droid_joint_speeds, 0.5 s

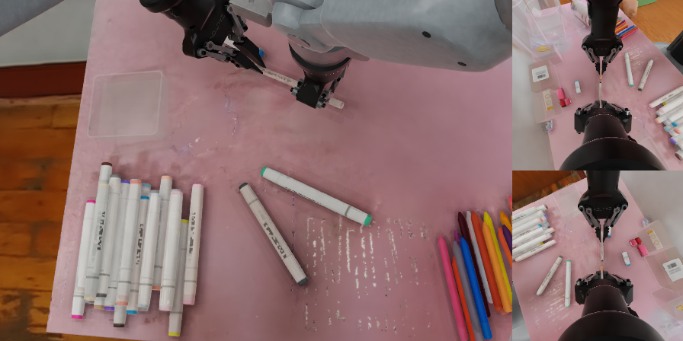R joints 16 72 -93 70 78 -37 -8, 480 -30 37, 7 17 -98, 90 -43 -1, 8. L joints -8 -75 80 -38 -26 -12 57, 524 61 39, -17 -36 -92, -91 42 0, 8. Camera 152 -201 855, 26 29 -92, 8 -96 -28

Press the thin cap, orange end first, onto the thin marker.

[0.08, 0.12, -0.17, -0.07, 0.15, 0.12, -0.03, 1.00, 0.02, -0.03, 0.00, -0.01, 0.00, 0.02, -0.02, 1.00]
